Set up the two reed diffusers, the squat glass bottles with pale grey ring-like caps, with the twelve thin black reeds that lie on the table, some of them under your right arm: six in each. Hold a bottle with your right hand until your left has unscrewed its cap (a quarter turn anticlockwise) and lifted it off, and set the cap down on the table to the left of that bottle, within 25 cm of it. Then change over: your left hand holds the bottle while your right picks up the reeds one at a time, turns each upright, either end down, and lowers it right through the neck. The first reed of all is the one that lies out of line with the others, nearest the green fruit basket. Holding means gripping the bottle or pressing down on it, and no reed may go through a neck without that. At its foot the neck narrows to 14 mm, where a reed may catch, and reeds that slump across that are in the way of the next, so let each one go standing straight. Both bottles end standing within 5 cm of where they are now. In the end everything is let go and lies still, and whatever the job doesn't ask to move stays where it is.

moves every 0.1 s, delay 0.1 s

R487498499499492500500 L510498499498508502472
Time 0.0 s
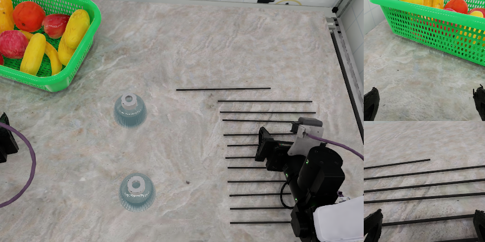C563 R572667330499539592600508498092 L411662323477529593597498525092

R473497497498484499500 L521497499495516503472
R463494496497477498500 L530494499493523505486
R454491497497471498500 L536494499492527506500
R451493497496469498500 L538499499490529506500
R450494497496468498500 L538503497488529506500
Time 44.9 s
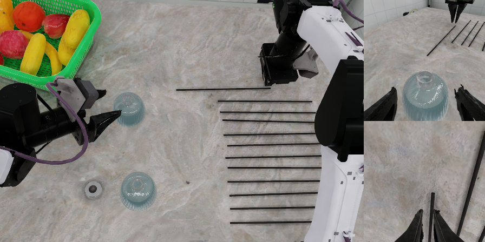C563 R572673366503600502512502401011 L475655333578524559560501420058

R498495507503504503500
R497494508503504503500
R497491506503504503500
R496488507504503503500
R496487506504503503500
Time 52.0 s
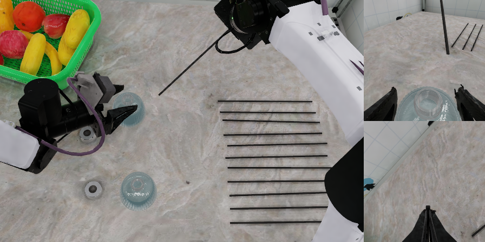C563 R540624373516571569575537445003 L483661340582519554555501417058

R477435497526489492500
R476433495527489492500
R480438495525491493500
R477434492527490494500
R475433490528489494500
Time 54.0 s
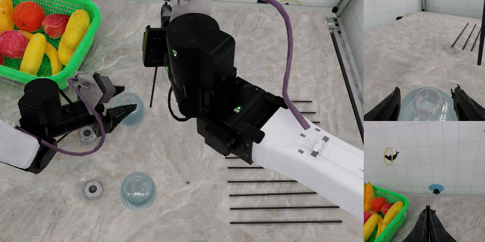C563 R500595347476514596597510523003 L483661340582519554555501417048

R487450469524490502500 L500500500500500500493
R488456477520492504500 L500500500500500500493
R493462485517495507500 L500500500500500500493
R495468488515496508500 L500500500500500500493
R494473489513496508500 L500500500500500500493
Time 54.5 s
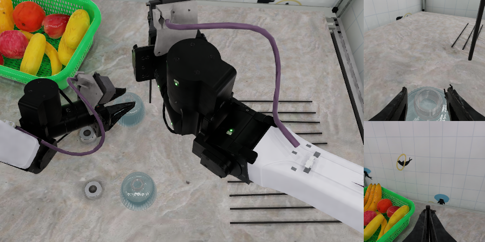C563 R496594342469504595595502531003 L483661340582519554555501417036

R493475490511496508500 L500500500500500500493
R492477492511496508500 L500500500500500500493
R492480492510496507500 L500500500500500500493
R492484493509496506500 L500500500500499500493
R491484492509496506500 L500500500500499500495
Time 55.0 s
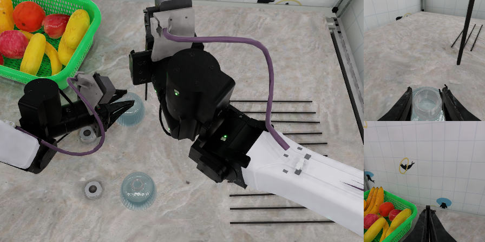C563 R494595341468501595595502532003 L483661340582519554555501416029

R493480492509496506500 L500500501500499500495
R494478491508497506500 L500500501500499500506
R496475491508497506500
R496475492508497507500
R497475492508497507500
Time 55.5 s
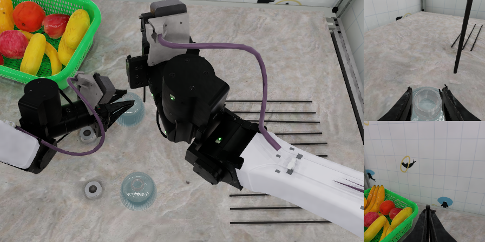C563 R493597341468500595595502532003 L483661340582519554555501416029

R497475493508497507500
R497475493508497506500
R497476493508497506500
R497476493508497506500
R497476493508497506500
R497476492508497506500
R497476493507497506500
R497478493507497506500
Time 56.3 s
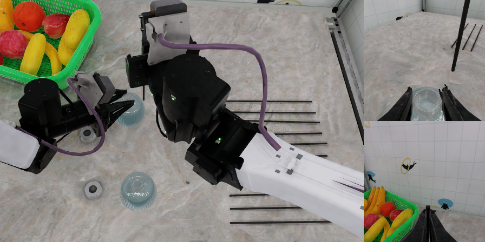C563 R493596341467499595595502533003 L483661340582519554555500417029

R498480493506498506500
R498480493506498506500
R498480493506498506500
R499480494506498505500
R499480494506498505500
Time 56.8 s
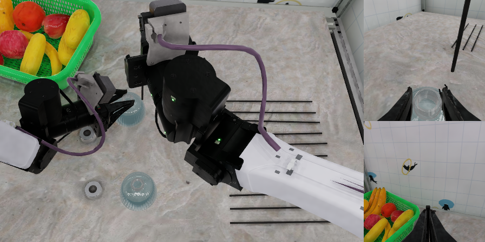C563 R492595341467498594594502533003 L484661340582519554555500417029

R499480494506498505500
R499480494506498506500
R499480494506498506500
R499482495505498505500
R499484495505498504500
R499485495504498504500
R499485495504498504500
R500485495504498504500
R500485495504498504500
R500485495504498504500
R500485495504498504500
R500485495504499504500
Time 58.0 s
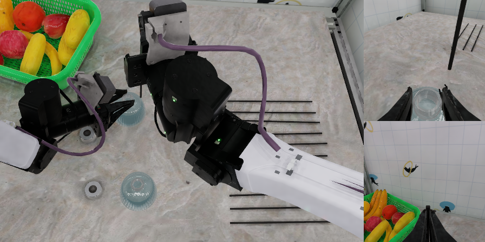C563 R492594340466496594594503534003 L484661340582519554555500417029

R500486495504499504500
R501486495504499504500
R501487496504499504500
R501488496503499503500
R501488496503499503500
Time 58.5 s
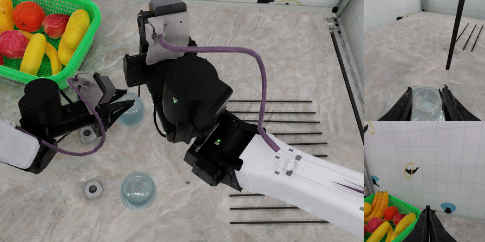C563 R492594340466495594594503534003 L484661340582519554555500417029

R501488496503499503500
R501488496503499503500
R501488496503499503500
R501488496503499503500
R501488496503499503500
R501489496503499503500
R502490497502500503500
R502491497
R502492498
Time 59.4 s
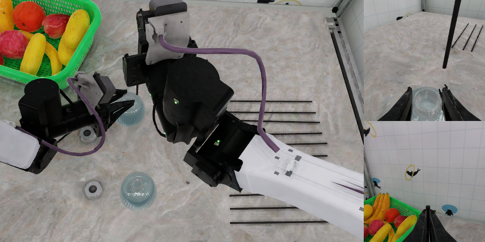C563 R491593340465494594594504535003 L484661340582519554555500417029

R503492498
R503492499
R503492498
R499496500502500502500
R496499501
R494502502
R492507503501499501500
R490512504
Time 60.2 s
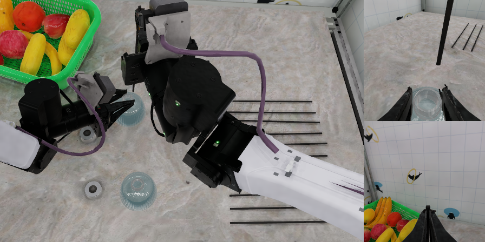C563 R491590339465490593593506536003 L484661340582519554555500417029

R490515505
R489515505
R490515505
R492512504
R495509503
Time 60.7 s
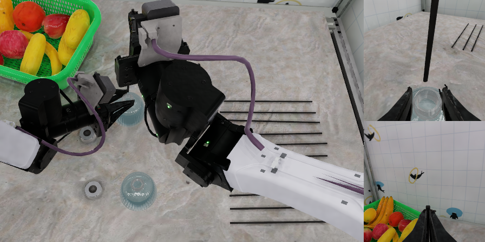C563 R488593340464490593593506536003 L484661340582519555555500417029

R497506503
R497506503
R497507503
R497507503
R497507503
R497507503
R497507503
R497506503
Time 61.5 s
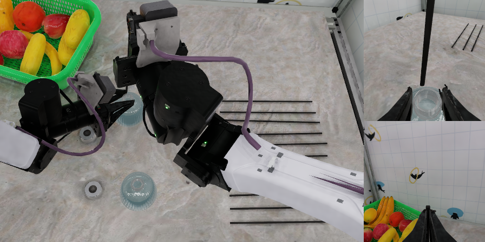C563 R488594340464490593593506537003 L484661340582519555555500417029

R498504502
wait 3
R500498500
R499498499501500501500
R497505501500500500500
R495512503499500498500
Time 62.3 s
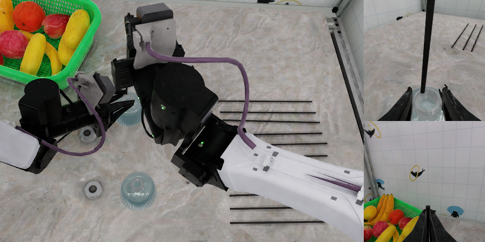C563 R487595340464491593593506537003 L484661340582519555555500417029

R494518505497500497500
R493521506497500496500
R494520505497500497500
R494520505497500497500
R492521506499500497500
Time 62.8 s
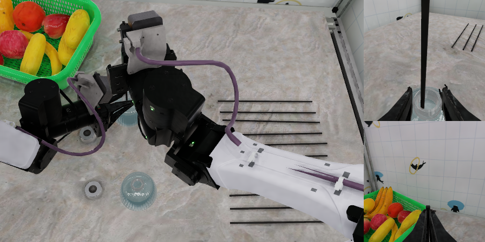C563 R484603342463495593593502537003 L484661340582519555555500417029

R490521507501500496500
R492516505501500497500
R494512504
R497507503
R498504503
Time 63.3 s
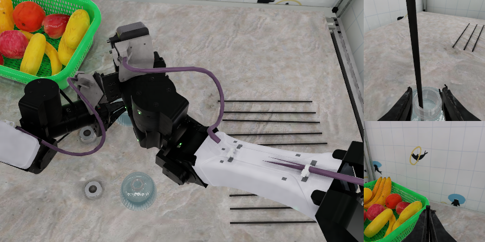C563 R480611344463498593593498537003 L483661340581519555556501417029

R498506503501500500500
R498507503
R498508503500500500500
R498509503
R499508503499500500500
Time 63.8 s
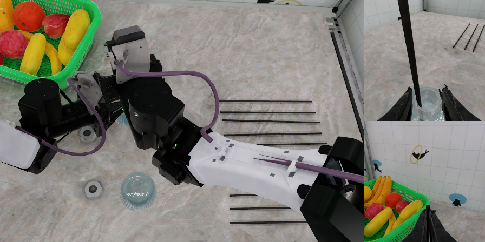C563 R479614344463498593593497537003 L483661340581519555556501417029

R499508503
R499508503499500500500
R499507502
R500507502
R500507502
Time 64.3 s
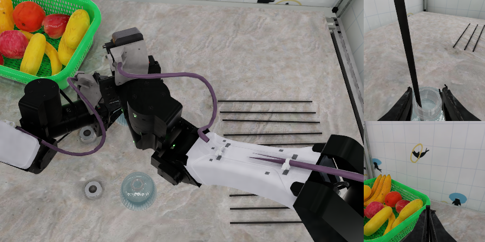C563 R479615345463498593593496537003 L483661340581519555556501417029

R500507502
R500507502
R500507502
R500507502
R500507502
R500507502
R500507502
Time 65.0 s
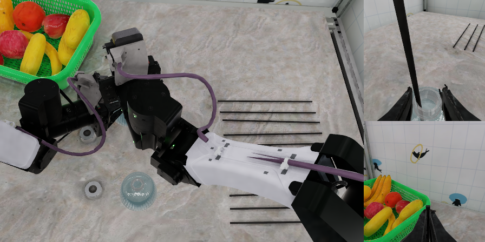C563 R479615345463497593593496537003 L483661340581519555556501417029

R500507502
R500507501
R500507501
R500506501
R500507501498500499514 L500500500500500500490
R499507500498500499510
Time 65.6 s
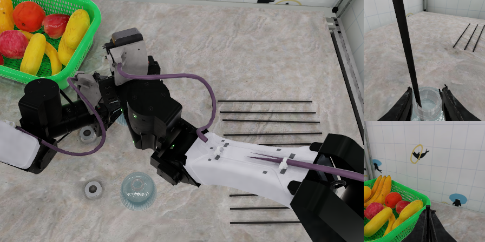C563 R479615345463497593593497537007 L483661340581519555556501417029

R502495489
R507478478
R511466469499500500500
R512462473
R518466470499499498500
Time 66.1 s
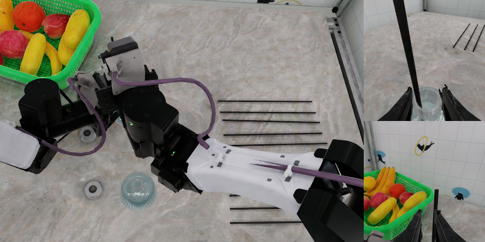C563 R477614338459501591591495541013 L483661340581519555556501417029

R524481466495498493500
R525493461492497488500
R524492457492495487500
R524495456491493486500
R523500462491494486500
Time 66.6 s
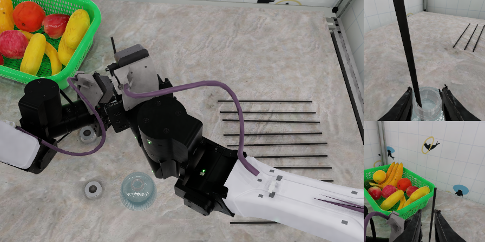C563 R484609326454512588587488547013 L483661340581519555556501417029

R524502472490493484500
R524503481488491481500
R524500502487489480500
R524489520488488481500
R520484521492490486500
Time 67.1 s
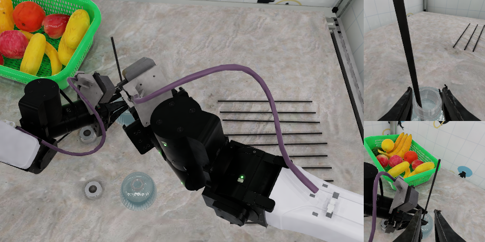C563 R491611324451535580579479558013 L483661340581519555556501417029

R514489521492488486500
R510499522490486484500
R509498524490486484500
R516496528491486484500
R517496525491484483500
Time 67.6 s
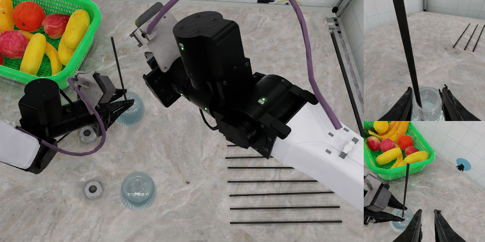C563 R496610338451552570569475568013 L483661340581519555556501417029

R514497517492485486500
R518504514491485484500
R522511511489483482500
R518506506492486486500
R523513502491487485500
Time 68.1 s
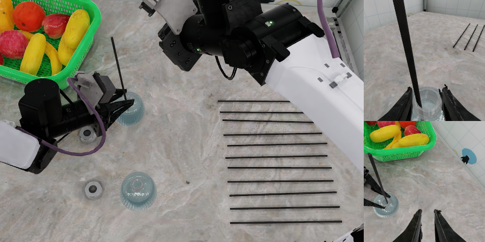C563 R502614352453568556554472579013 L483661340581519555556501417029

R525519497490485484500
R520512498492487487500
R525518496492488487500
R527523491491487486500
R526521490492488487500
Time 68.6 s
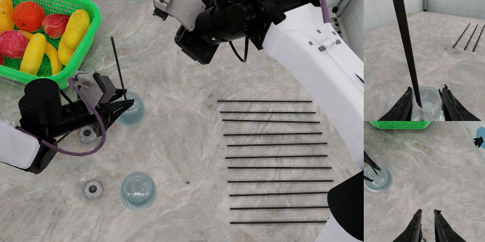C563 R508623353459580543541474587013 L483661340581519555556501417029

R527523491492488487500
R528525490491487487500
R528524490492487487500
R529527490491487486500
R530527490491487486500
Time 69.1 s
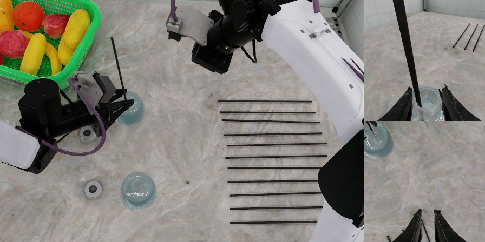C563 R519638353469591529525479594013 L483661340581519555556501417029

R530527489491488486500
R533529490490488485500
R536530490490488483500
R536530489490489483500
R536531489490488482500
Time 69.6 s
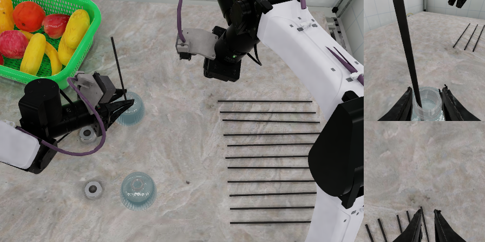C563 R527652353480597516510486598013 L483661340581519555556501417029

R535530489490488482500
R535530489489488482500
R528519488491491486500
R522515491493494490500
R516510494496496493500
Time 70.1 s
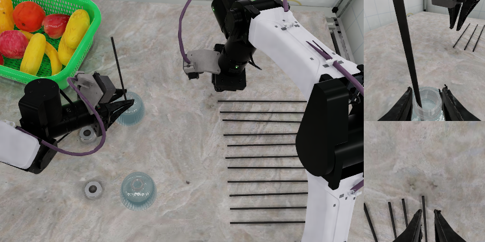C563 R535664353493599507499492600013 L483661340581519555556501417029

R514512496496497494500
R513515497496497494500
R513514497496498495500
R512510497497498495500
R512507497498498495500
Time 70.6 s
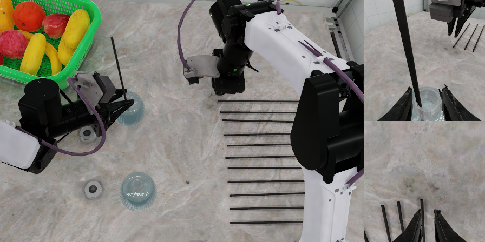C563 R536669354495600505497494600013 L483661340581519555556501417029

R511507497498498495500
R512508496497498495500
R512510495496498496500
R512507494496498496500
R511503493497498496500
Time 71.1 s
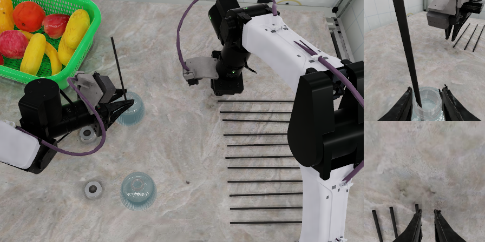C563 R536672355495600506496494600013 L483661340581519555556501417029

R511500493497498496500
R510499492497498496500
R510499492497499496500
R510499491497499496500
R510499492497499496500
R510499491497499496500
R510499491497499496500
R511499491497499496500
R511499491497499496500
R511498491497499496500
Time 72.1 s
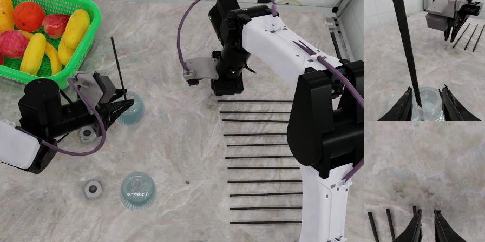C563 R536673356495600506496494600013 L483661340581519555556501417029

R510498491497499496500
R510498491497499496500
R511498491497499496500
R511498491497499496500
R510498491497499496500
R511498491497499496500
R510498491497499496500
R510498491497499496500
R511498491497499496500
R510498491497499496500
R510498491497499496500
R511498491496499496500
R511498491496499496500
R511498491497499496500
R510498491497499496500
R511498491497499496500
R510498491496499496500
R510498490496499496500
R511498491497499496500
R510498491497499496500
R511498490496499496500
R511498490496499496500
R513489477498499496500
R516479464500499497500
R515480468500499497500
R509474488505499498500
R504479503507499499500
